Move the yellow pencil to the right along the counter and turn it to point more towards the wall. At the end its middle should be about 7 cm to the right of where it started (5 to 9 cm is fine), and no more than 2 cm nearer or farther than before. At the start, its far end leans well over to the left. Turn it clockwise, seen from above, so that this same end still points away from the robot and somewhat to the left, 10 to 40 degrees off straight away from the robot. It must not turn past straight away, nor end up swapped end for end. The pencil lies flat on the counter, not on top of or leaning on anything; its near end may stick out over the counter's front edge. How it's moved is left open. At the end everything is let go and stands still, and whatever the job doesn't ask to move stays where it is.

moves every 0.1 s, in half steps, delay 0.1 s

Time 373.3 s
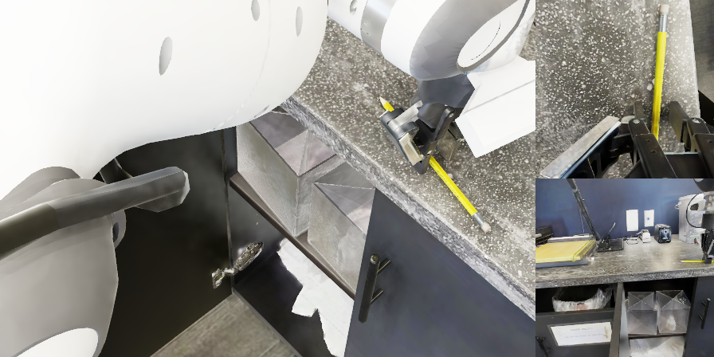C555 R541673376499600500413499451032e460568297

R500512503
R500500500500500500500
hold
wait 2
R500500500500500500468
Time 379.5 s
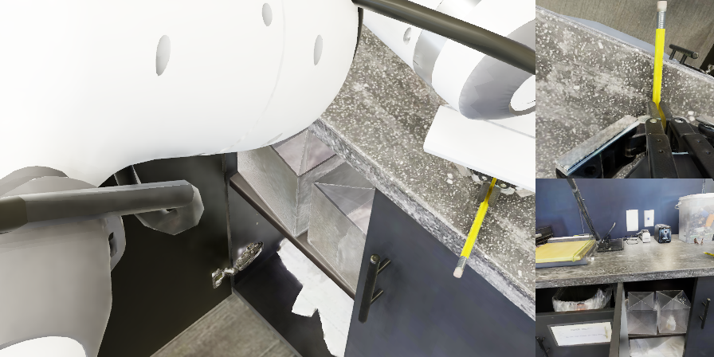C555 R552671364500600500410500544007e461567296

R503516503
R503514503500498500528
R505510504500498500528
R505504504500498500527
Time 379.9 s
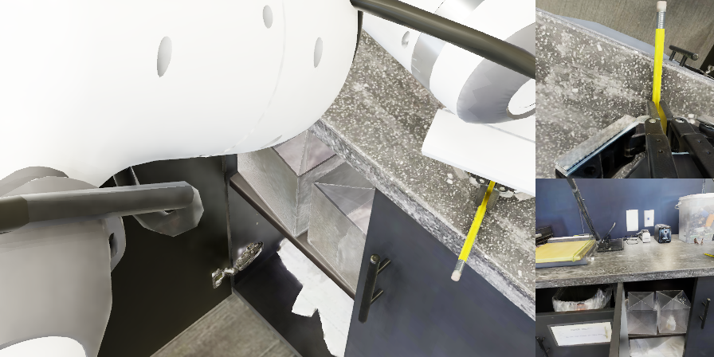C555 R552671364500600500410500544013e461567296

R505498504500498500517
R505468504500498500540
R505436504500498500540
R505400504500498500540
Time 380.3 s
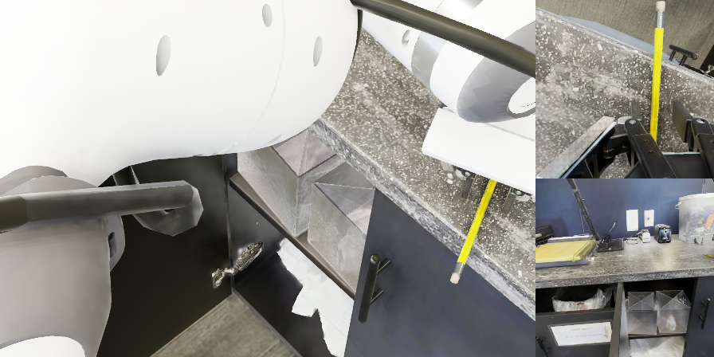C555 R552670364500600500410500544042e460566296

R500374500499498502540
R495402496497500503532
R494440495496500505522
R495480493496500505512
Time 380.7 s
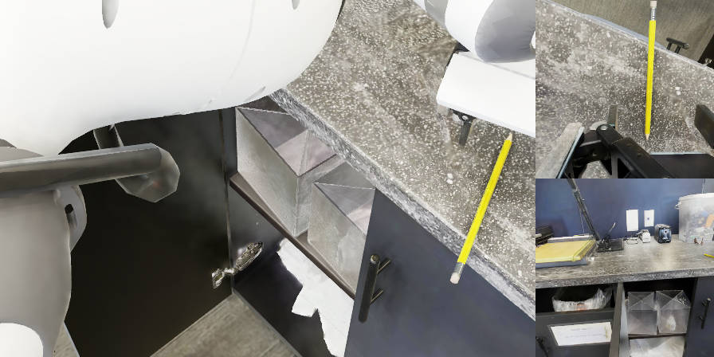C555 R553654365502600502410501543081e458561294

R497504495
R498510496
R498510496
R498510496
R498510496
R498510496
R498510496
R500510497
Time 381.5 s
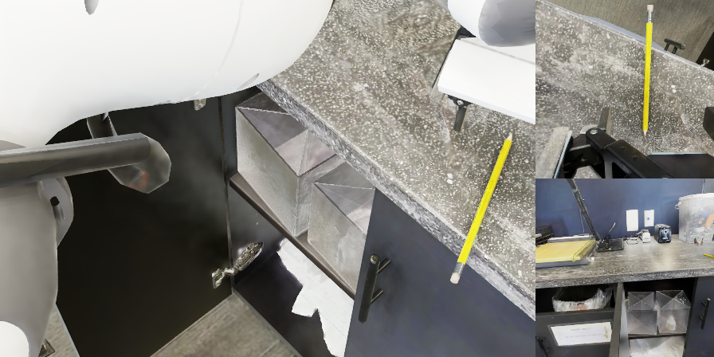C555 R553652365501600501410500543089e458559294

R501508498
R503508500
R503506500
R503506500
R503506500
R503506500
R503506500
R506504500
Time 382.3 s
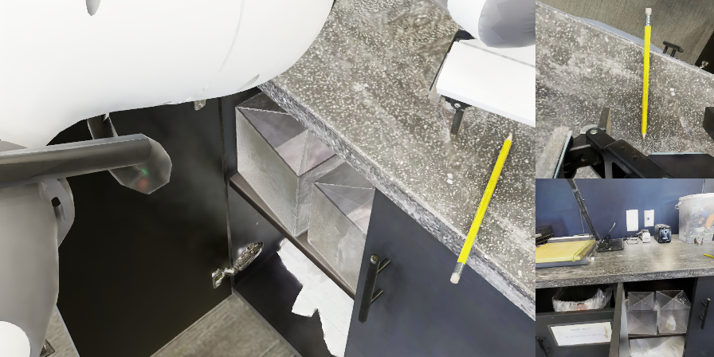C555 R552653364500600500410500543089e458559294

R507502501
R507502501
R507500501
R507500501
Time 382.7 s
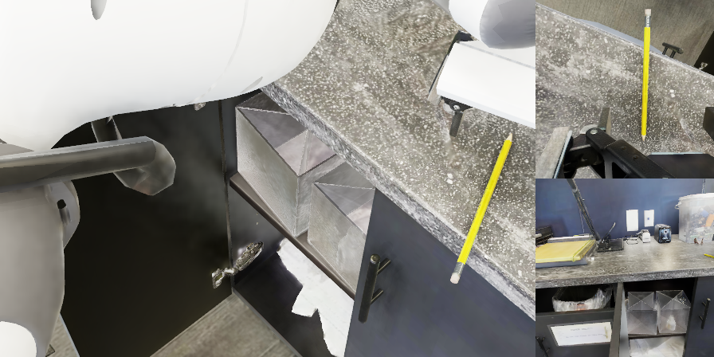C555 R552654364499600500410500543089e458560294

R507498501
R507498501
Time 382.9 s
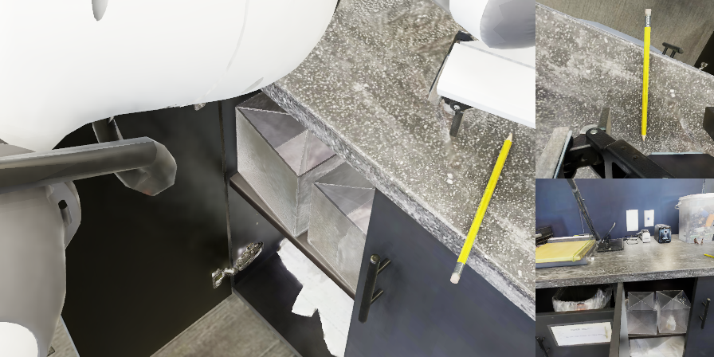C555 R552654364499600500410500543089e458560294

done
